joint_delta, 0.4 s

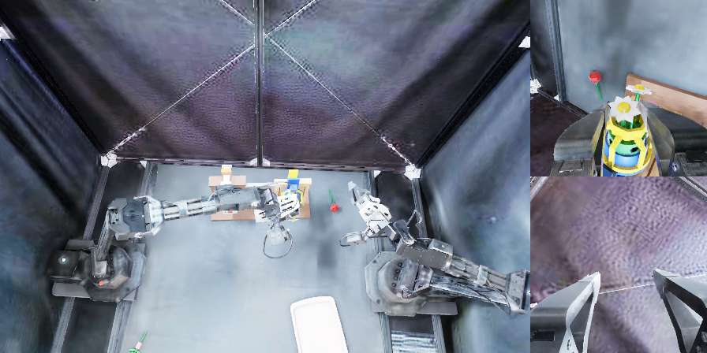R joints -22 -56 59 114 -41 132, 211 -288 298, 83 47 -30, -4 60 80, 51. L joints 18 27 -19 -8 48 100, 168 -117 176, 7 -55 -83, -16 82 -56, 29. Camera -240 -37 1267, 44 1 -90, 4 -100 1

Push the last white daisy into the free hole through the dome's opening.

R500500500500500500501 L505504493494504503471
